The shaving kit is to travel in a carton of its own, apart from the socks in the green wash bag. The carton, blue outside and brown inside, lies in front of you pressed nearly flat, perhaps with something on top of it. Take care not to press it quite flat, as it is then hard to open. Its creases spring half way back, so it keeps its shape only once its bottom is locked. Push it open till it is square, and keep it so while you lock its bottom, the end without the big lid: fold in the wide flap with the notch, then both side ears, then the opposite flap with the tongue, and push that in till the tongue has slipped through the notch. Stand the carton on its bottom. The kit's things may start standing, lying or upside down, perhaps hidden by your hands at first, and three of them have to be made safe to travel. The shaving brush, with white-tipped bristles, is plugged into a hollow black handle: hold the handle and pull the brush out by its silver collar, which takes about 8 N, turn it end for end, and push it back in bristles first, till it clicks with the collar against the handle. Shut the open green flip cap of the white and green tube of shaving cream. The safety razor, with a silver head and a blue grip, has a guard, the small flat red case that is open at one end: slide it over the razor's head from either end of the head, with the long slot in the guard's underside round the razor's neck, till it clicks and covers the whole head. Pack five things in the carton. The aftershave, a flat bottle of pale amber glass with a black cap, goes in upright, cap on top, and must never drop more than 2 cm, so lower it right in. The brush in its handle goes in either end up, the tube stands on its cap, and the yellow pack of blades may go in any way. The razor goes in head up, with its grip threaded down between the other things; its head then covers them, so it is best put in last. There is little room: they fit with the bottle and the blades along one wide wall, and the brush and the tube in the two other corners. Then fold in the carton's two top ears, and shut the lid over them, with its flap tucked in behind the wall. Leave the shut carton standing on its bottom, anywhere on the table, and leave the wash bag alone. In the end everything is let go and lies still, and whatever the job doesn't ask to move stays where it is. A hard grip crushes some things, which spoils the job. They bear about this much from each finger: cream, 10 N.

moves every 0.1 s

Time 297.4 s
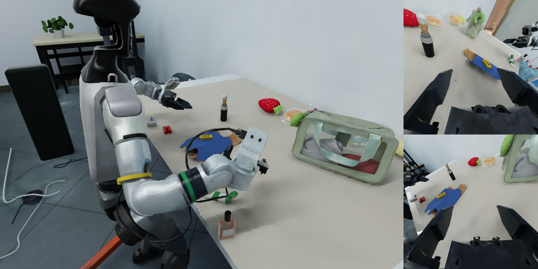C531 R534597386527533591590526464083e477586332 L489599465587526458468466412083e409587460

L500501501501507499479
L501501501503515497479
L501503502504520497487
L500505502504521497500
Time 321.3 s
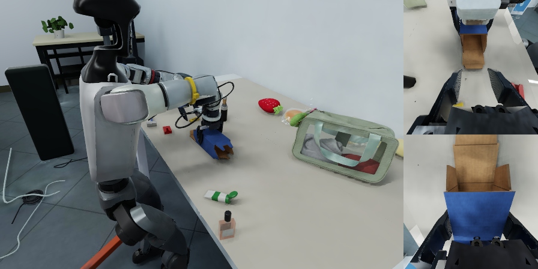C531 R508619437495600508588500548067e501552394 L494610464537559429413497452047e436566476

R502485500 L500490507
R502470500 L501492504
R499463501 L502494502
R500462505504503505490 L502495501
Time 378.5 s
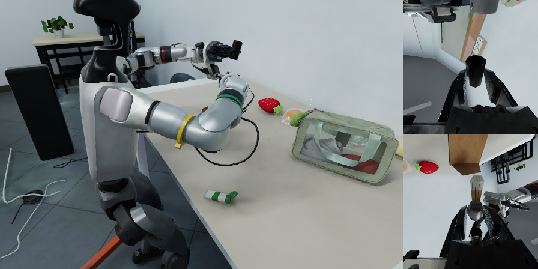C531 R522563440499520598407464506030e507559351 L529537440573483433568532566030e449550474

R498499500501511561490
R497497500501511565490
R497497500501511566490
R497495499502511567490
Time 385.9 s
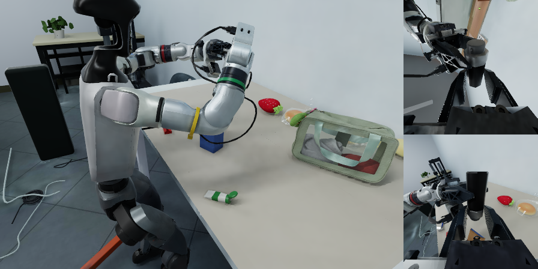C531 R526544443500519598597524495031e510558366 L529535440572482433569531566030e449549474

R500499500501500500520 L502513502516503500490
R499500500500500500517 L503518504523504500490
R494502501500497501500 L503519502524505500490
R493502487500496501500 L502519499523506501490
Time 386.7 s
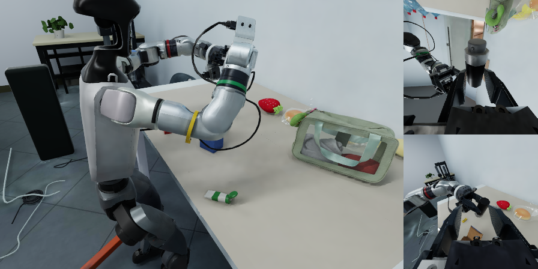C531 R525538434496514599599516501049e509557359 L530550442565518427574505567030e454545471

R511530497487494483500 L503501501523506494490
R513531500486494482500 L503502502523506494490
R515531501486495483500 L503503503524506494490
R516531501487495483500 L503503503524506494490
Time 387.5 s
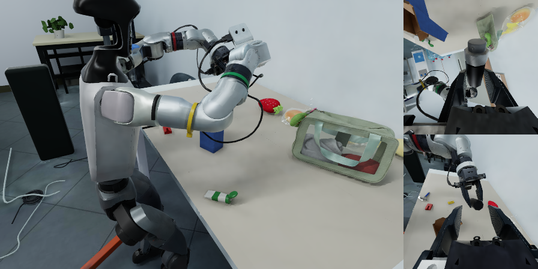C531 R529546436488533594593472522049e510553360 L531560445557553437581473552030e460539466

R512521499491499492500 L502500500513505496490
R514521499491499491500 L503498500515505495490
R513522499492499491500 L503497500515505495490
R513521499492499491500 L503497499515506495490
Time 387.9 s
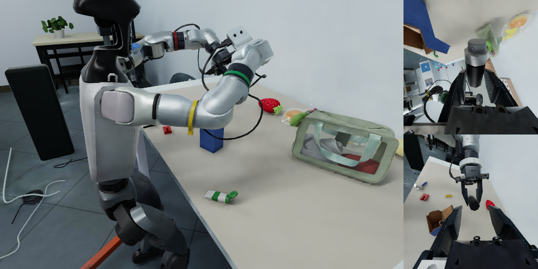C531 R530549437487539591587460530049e510552361 L531564446555562444583467544030e461538464

R512520499492499491500 L503497500515506495490e503486491
R512519499493501493500 L503495500512505495490e502486491
R511517498494503498500 L502493499507503495490
R509514498495504501500 L502492499503502495490
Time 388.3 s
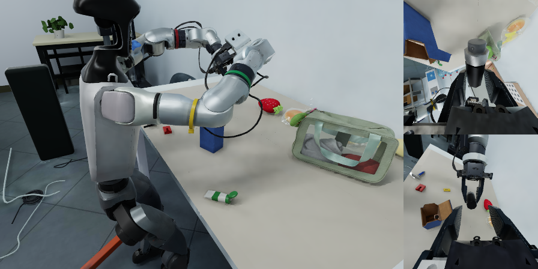C531 R531550437487543589581453535049e510551363 L531566447553568450584462538030e462535462

R509513498496504503500 L502489497501503495490
R508513498496504503500 L503487496501503495490
R508512498496505503500 L503486496501502495490
R508512497496505503500 L502490497501502496490
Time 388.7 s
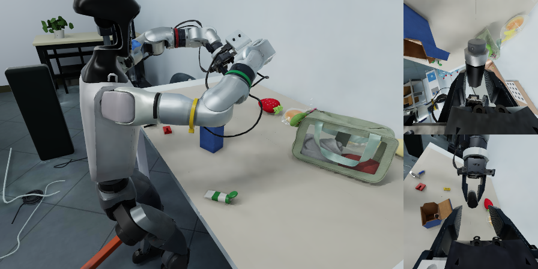C531 R532551437488545589581453535049e510551363 L532564447554567450584459536030e462534462

R506510498497504503500 L501494498
R504507498499502502500 L501497499
R503505499
R502502499
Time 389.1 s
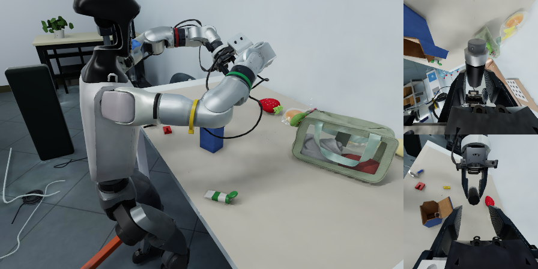C531 R533553437489546588583456533049e510552363 L532563446555567449584458535030e462534462

hold
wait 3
R498504507
R496508515
R495510517
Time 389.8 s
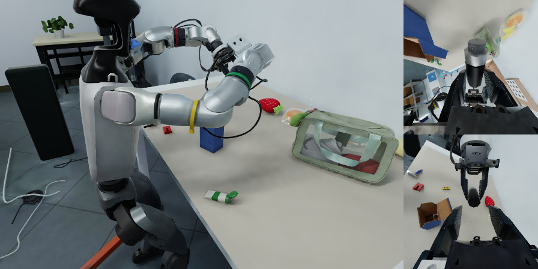C531 R532555440489545588583456533049e510553364 L532563446555566450583457535030e462534462

R496510515
R498508513
R498508514
R499505509 Le501494496
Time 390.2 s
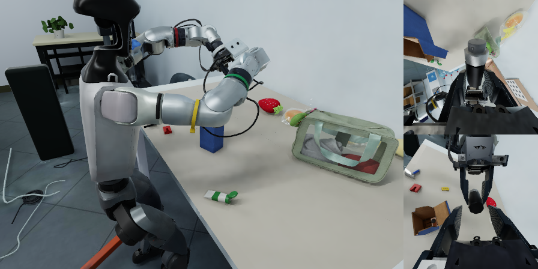C531 R532558444489546588584456533049e510554367 L532563446555566450583457535030e462534462

R499501504 Le501494495
R499499501500500499460 L499502501
R499499501499499499460 L499503503
R499499501499499499464
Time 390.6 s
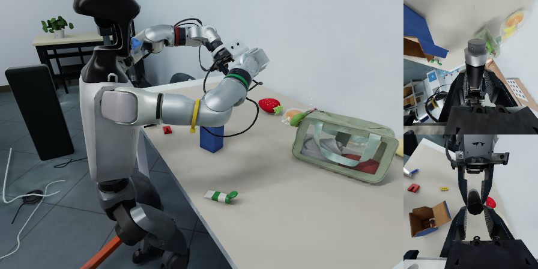C531 R532558444490546588584456532030e510554368 L532563446555566449583457535030e462533461

R498499501499499500471
R497499501500499500471
R498499501500499500471
R498498501 L500500501500500500522
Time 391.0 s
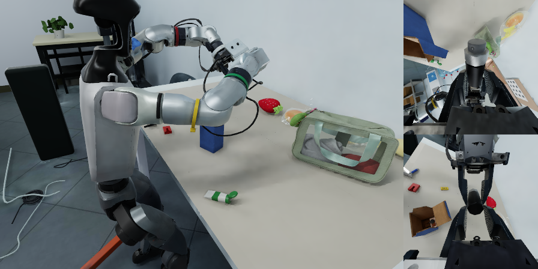C531 R532558445490547588584456533030e510554368 L532563446555566449583457535030e462533461

R498498501 L500500501500500500522
R499498501 L500499501500500500518
R501498501
hold
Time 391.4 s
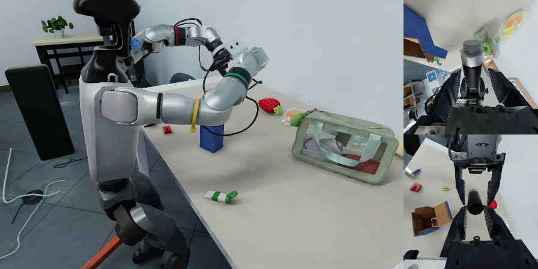C531 R531558445489547587583457534030e510554368 L532563447555566449583457535050e462532461

hold
hold
L492491507
L483481514
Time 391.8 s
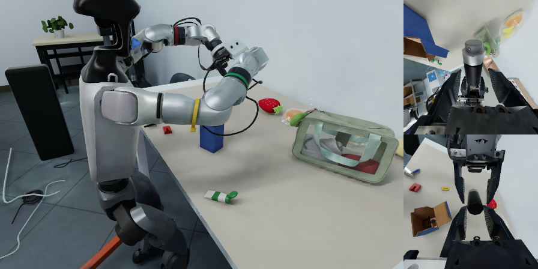C531 R531558445489547588583456534030e510554368 L531561448556566449583457535050e461532461

L477474520
L482483514
R496498497498495494490 L488495508497496505500
R492495495495490489490 L492501504493492507500
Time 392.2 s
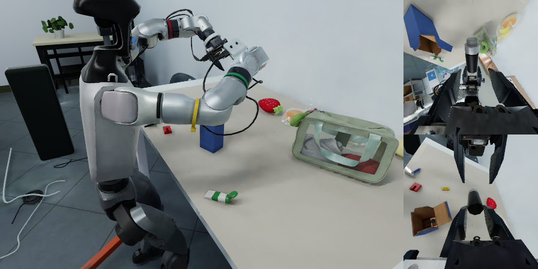C531 R530557444488548587581454537030e510553368 L525555453556566450583459538050e456529463

R489494492492486484490 L493502505490489509500
R489496491491486483490 L494503504489489509500
R490498490491486483490 L494502504490488509500
R490497491491486484490 L493502504490488509500e493492499
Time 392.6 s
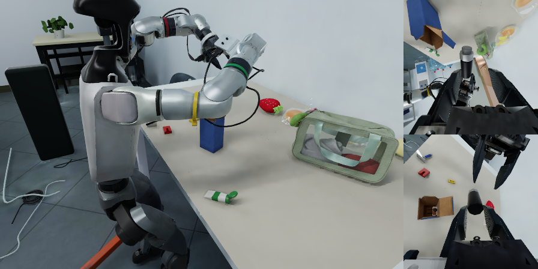C531 R526555442484558580562443554030e510548369 L523554455557565449580472553050e453527464

R490496491491486484490 L493503504490488509500
R490496491491486484490 L493505505489488510500
R489497491491486484490 L493506505489488510500
R490497491491486484490 L493504505490488510500
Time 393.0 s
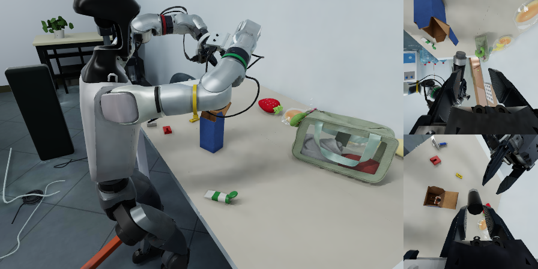C531 R522552439483568571539439569030e509544370 L521554456557565450573487567050e451525464

R490496491491486484490 L493503505490488509500
R490496491491486484490e495480502 L493503505490488509500
R490497491490486484490e494479501 L493503505489488509500
R490499491490486486490 L493504504490488510500
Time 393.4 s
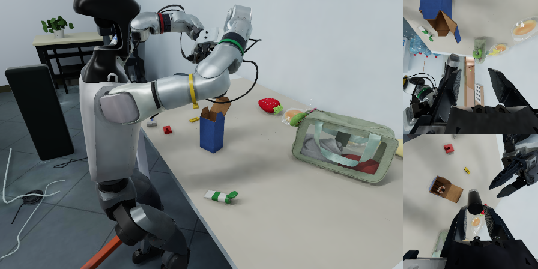C531 R518549437488578561512440579030e507537371 L519554458559564450564502577050e449524464

R489500491490486487490 L493504504490488510500
R489499492491486486490 L493504505490488510500
R489498491491486486490 L493504505489488510500
R490500491491487486490 L493503505490488509500
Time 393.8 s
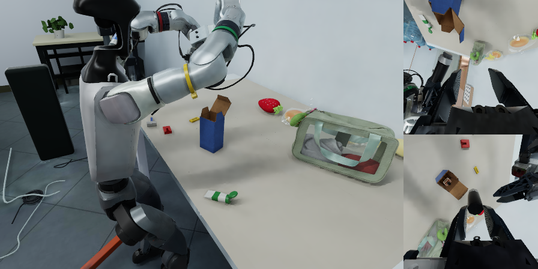C531 R513547434494586551486449585030e505531372 L517554459559564450551518584050e448523464

R492504490491487487490 L493502506490488509500
R492507490490487487490 L493503506490488509500
R491511490490487486490 L493503506490488510500
R491515490491487486490 L493503505490488510500
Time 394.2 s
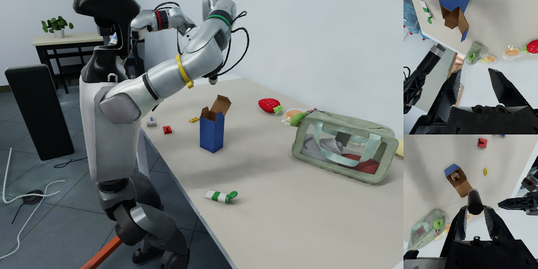C531 R509548431502591542463462585030e502526372 L515554461560564451537532587050e448523464

R491521491491487486490 L493503506490487510500
R493524491491487484490e495492492 L493503505490488509500
R493526492492488485490e494491492 L493503505491489509500
R496527491492490487490 L494503505492490508500
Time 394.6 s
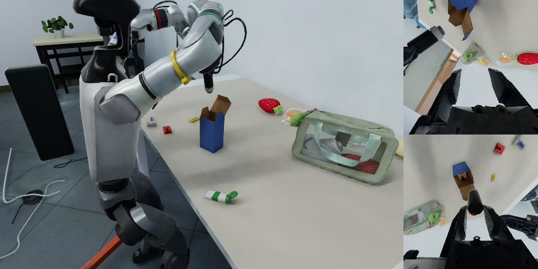C531 R505554429513593536442478579030e501524369 L513554463560564452521545587050e447523464

R497527493493493491490 L495503505494491507500e500504503
R500516496496497494490 L497503502496495505500e500504503
R502512497497498495490 L497502501497497504500
R502511497497499496490e495494499 L497503502498497504500
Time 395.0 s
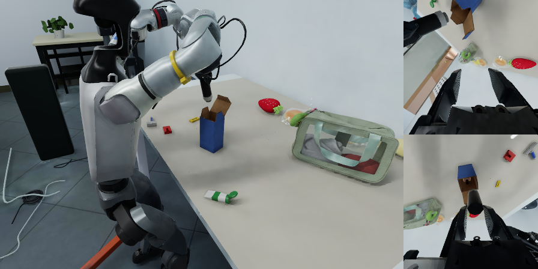C531 R503560427518593532434487574030e500523368 L512553464561564453513551585050e447524465

R502511497497498496490e495493498 L497504501497497504500
R502512496497499496490 L498504501497497504500
R503513496497499497490 L498504501497497504500
R502511497498499497490 L498504501498497504500
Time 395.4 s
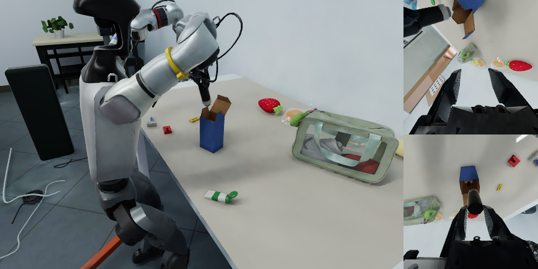C531 R502563426521593530430493571030e499521368 L511553465561564453509554584050e448524465

R503510497498499496490 L497505501498497504500
R504507498 L498505501499498503500
R505505499 L499504500
R506502500500503501490 L499504500
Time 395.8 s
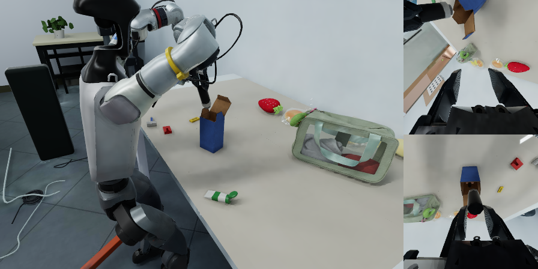C531 R501565426523593530428496569030e499521368 L511553465561564453506555583050e448524465

R505502500500503501490 L499504500
R505502499500503501490 L499504500
R505503499500503501490 L499502500
R504502500500503501490
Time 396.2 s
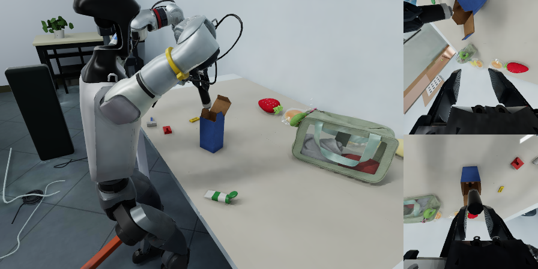C531 R502565426523593529429496570030e499522368 L511554465560565453505555583050e448524465

R503501500
hold
hold
hold
R502509502499499502490
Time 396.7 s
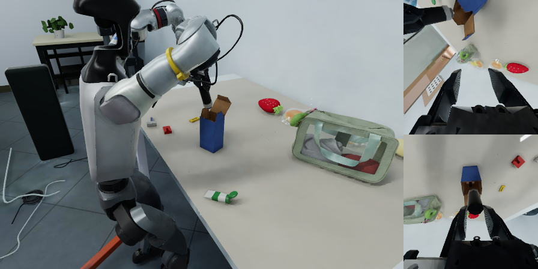C531 R503566426523593529430495571030e500522368 L511554465560565453505555583050e448524465

R504517503499497505490
R506522505498495506490
R506522505498495506490
R504518505498496506490
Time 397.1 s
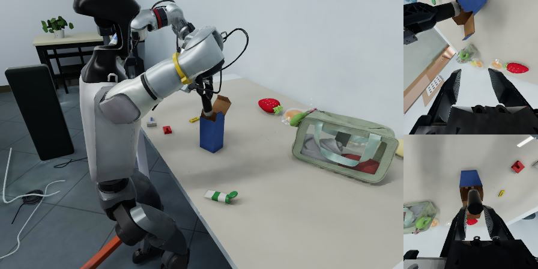C531 R504573427514595527428491569030e502526370 L511554465560565453505555583050e448524465

R503514504498497505490
R501511504498498504490
R500511503497498504490
R501512503497498505490
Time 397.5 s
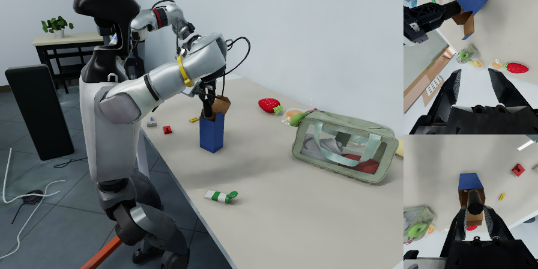C531 R505578428508597524428489568030e504530373 L511554465560565453505555583050e448524465

R501512503497498505490
R501511503497499505490
R500511503497499505490
R500510503497498504490
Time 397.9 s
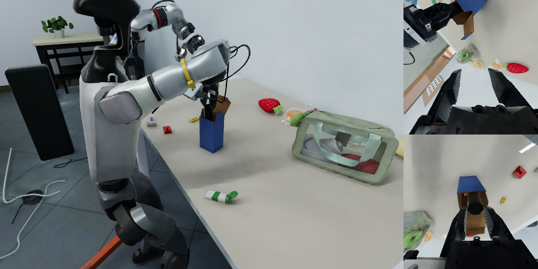C531 R506583429503598520428488569030e505533377 L511554465560565453505555583050e448524465

R499509503497498504490
R499508502498498504490
R499508502498499504490
R499507502498498504490
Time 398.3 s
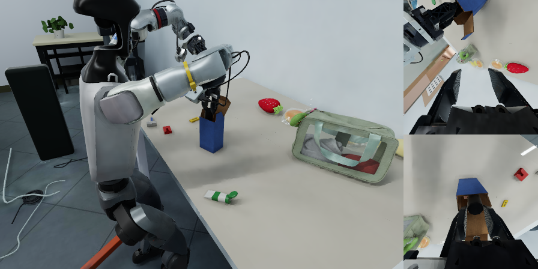C531 R507586430499599517428487568030e505536380 L511554465560565453505555583050e448524465

R499507503498498503490
R499507502498498503490
R499507502498499503490
R499508502499499503490
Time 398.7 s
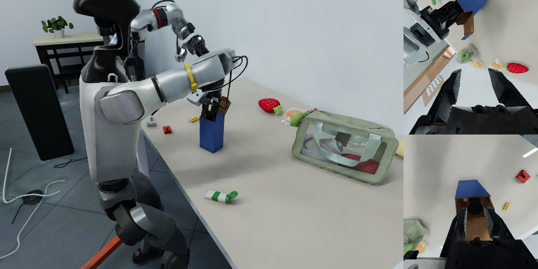C531 R507590431495599514428487568030e505538383 L511554465560565453505555583050e448524465

R498509502499499503490
R498510502
R499510501500498501490
R499508501
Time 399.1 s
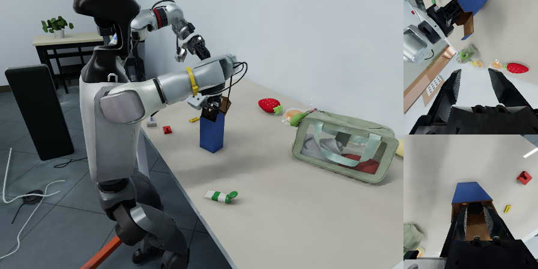C531 R507594431493599513429486569030e505541384 L511554465560565453505555583050e448524465

R499505501
R498503502501499501490
R498504502
R498506501
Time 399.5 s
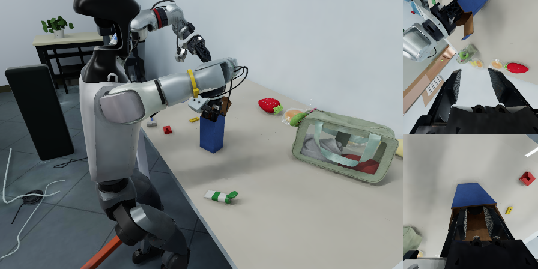C531 R507596431492599513429485569030e506543385 L511554465560565453505555583050e448524465

R498506501
R498503502
R498500502e502504498
R497498502e501504498
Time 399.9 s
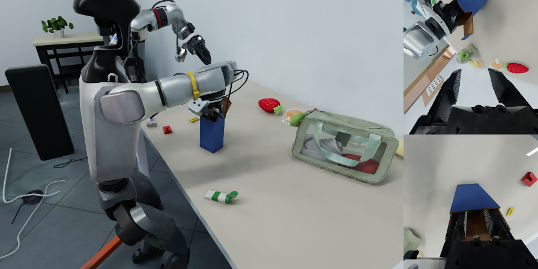C531 R507598431491599513429484568030e506544384 L511554465560565453505555583050e448524465

R498497501502498500514
R498496501501498500508
R498497501501498500506
R498498501
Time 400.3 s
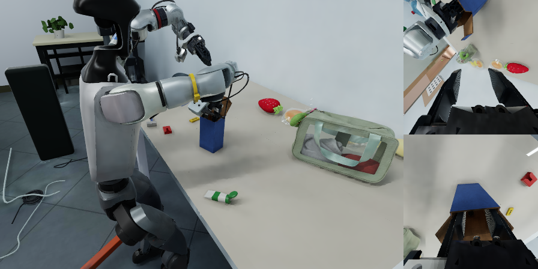C531 R507598431492599514428484568033e506545384 L511554465560565453505555583050e448524465

R498498501
R498498501
R499498501
hold
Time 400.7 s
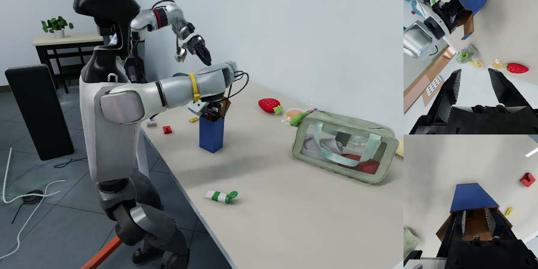C531 R507598431491599514428484567034e506545384 L511554465560565453505555583050e448524465

hold
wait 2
R500487500500501499500
R500474500499501498500
R497460496503501494500
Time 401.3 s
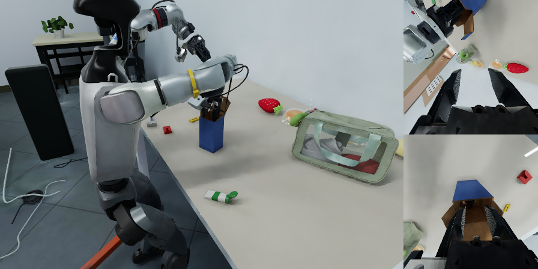C531 R507591431495599515427486567036e505541382 L511554465560565453505555583050e448524465

R493455491506501491500
R492458482506505491508
R489465478503508493508
R495489470499514498505
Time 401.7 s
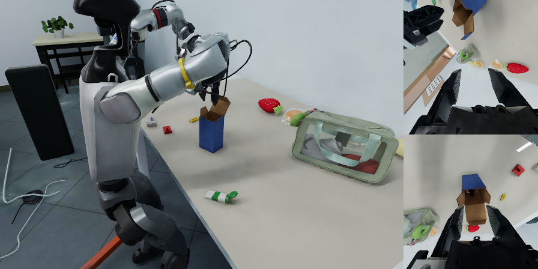C531 R506575425508597523431489571043e504530371 L511554465560565453505555583050e448524465

R499511465496519502500
R503524463494523504500
R504526463493523503500
R505526463493523503500
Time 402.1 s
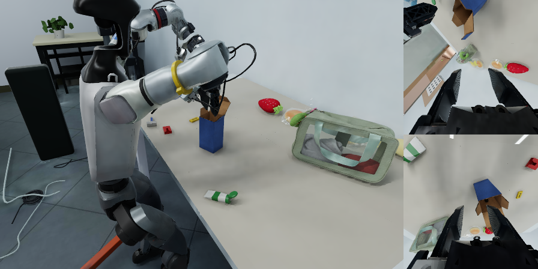C531 R508580413511598516452491587043e504530360 L511554465560565453505555583050e448524465

R505527462493523504500
R505527461493524504500
R505526461493524503500
R506526461493523503500
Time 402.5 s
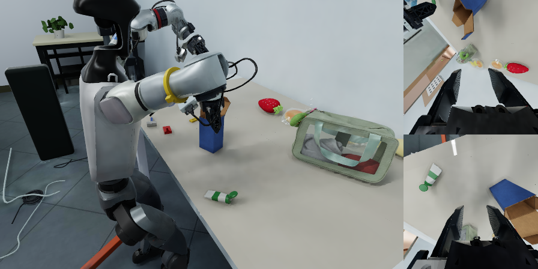C531 R510587401510599507479495598043e502532351 L511554465560565453505555583050e448524465

R506526462493523503500
R507526461493523502500
R507525461493523502500
R507525460493523502500
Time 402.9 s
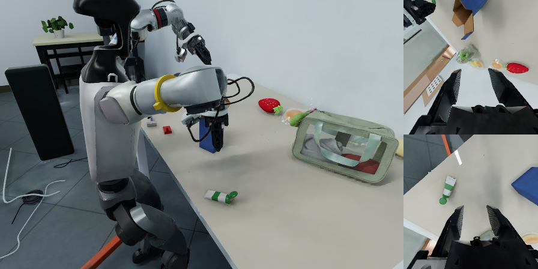C531 R512595388507600499507501600043e500535344 L511554465560565453505555583050e448524465

R506525460493522502500
R504518473494514501500
R503516476495512501500
R503516477495512502500
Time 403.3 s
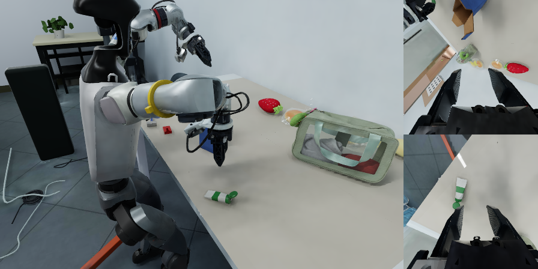C531 R514600379505600493526506596043e498537340 L511554465560565453505555583050e448524465

R504517475495514502500
R503512483496509501500
R502510485497507500500
R501510485497507501500
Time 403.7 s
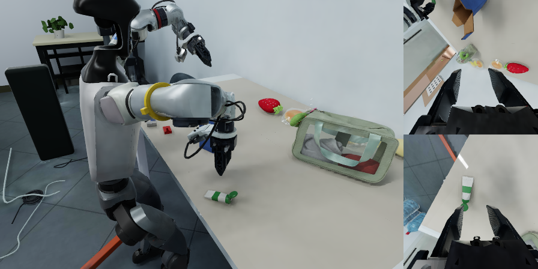C531 R515603374503599490538509592043e497538338 L511554465560565453505555583050e448524465

R501511485496507501500
R501510487496506501500
R501509488497505501500
R501508488497505501500
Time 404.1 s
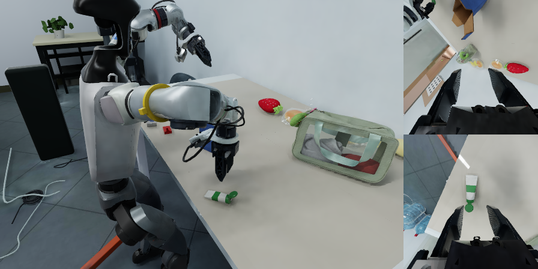C531 R516605370501599488544511589043e496539337 L511554465560565453505555583050e448524465

R501508488497505501500
R501508489497504501500
R500507491498503501500
R500506494
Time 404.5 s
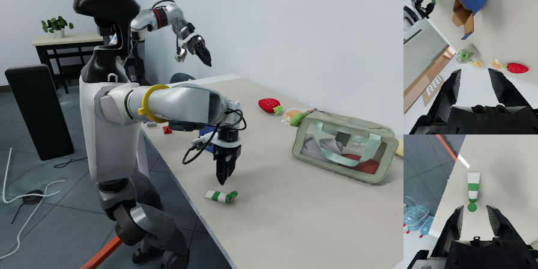C531 R517606368500599487549511587043e496539336 L511554465560565453505555583050e448524465

R499505495
R498505496
R498504496
R498504496
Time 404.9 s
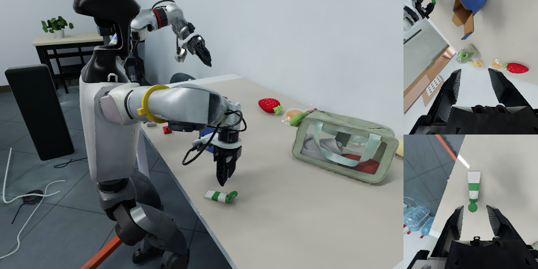C531 R517606368500599487549512586043e496539336 L511554465560565453505555583050e448524465

R499503497
R499502498
hold
hold
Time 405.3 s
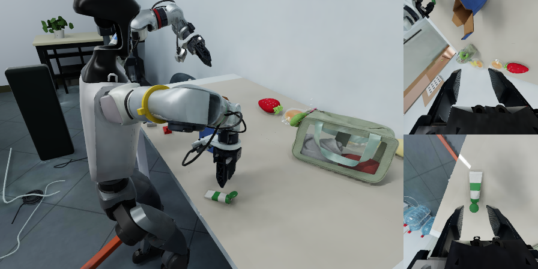C531 R516607367499599486549513586043e496540336 L511554465560565453505555583050e448524465

hold
L514500492503499497500
L527500485506498494500
L537497477507499491500
L528496481505500493500
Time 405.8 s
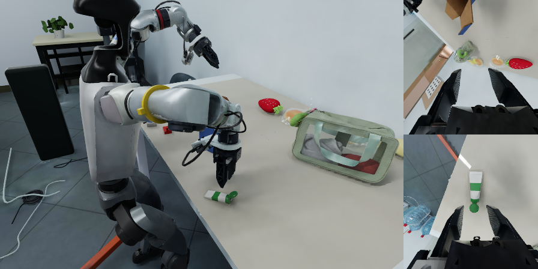C531 R516607367499599486549513586043e496540336 L519555461564566460506548588050e450524464

L527496481505498493500
L530496480505496493500
L536496474505496492500
L527495481503497493500
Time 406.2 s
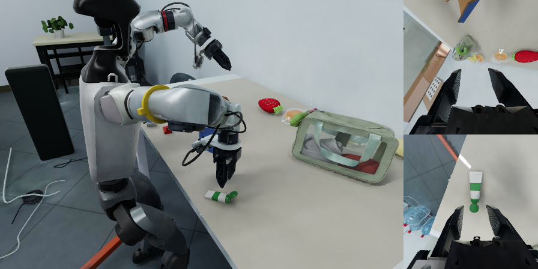C531 R516607367499599486549513586043e496540336 L529556454569565467506540591050e454524461

L526494481501493494500
L528495478501490495500
L533496471500488495500
L528501470498483499500
